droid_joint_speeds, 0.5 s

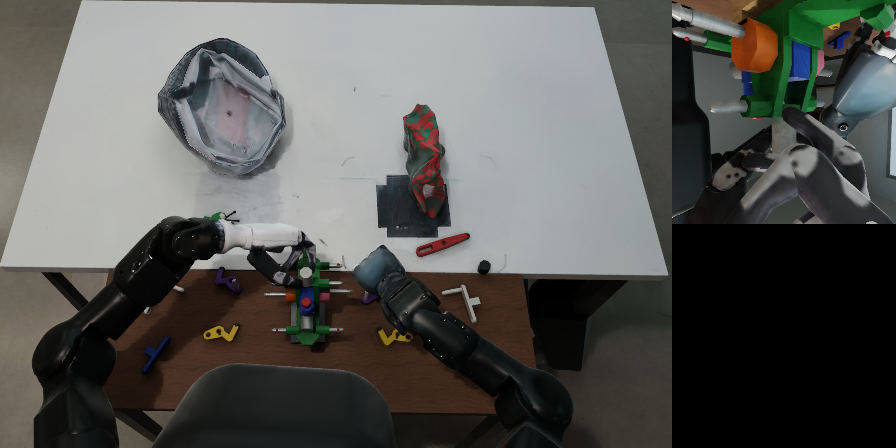R joints -49 -27 50 1 -57 11 51, 492 -99 27, -16 20 -97, 75 67 1, 29, tips -74 88 152, -81 138 161, -83 101 130, -110 121 131, -96 103 84. L joints -58 33 -39 12 -10 8 -48, 445 26 171, -63 -73 -27, 75 -66 1, 20, tips 65 99 154, 69 142 159, 74 111 130, 101 133 132, 88 112 84. Camera 28 -40 1102, 49 2 -87, 5 -100 1

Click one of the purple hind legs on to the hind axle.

[0.04, 0.03, 0.03, 0.05, -0.04, 0.00, -0.07, 0.57, 0.000, 0.000, 0.000, 0.000, 0.000, 0.000, 0.000, 0.000, 0.000, 0.000, 0.000, 0.000, 0.000, 0.000, 0.000, 0.00, 0.00, 0.00, -0.01, 0.00, 0.00, 0.00, 1.00, 0.000, 0.000, 0.000, 0.000, 0.000, 0.000, 0.000, 0.000, 0.000, 0.000, 0.000, 0.000, 0.000, 0.000, 0.000]
